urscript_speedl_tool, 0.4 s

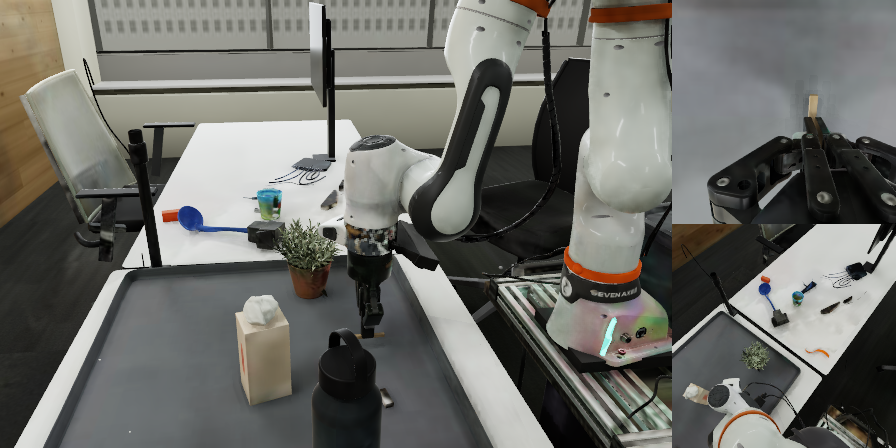R 56 552 789, 0 100 0, 13 0 -99, 6. Camera 593, 0 40 92, 100 0 0

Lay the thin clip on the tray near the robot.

speedl(in_tool([0.001, 0.000, 0.033, 0.00, 0.00, 0.00]), a=5)
rq_move(245)
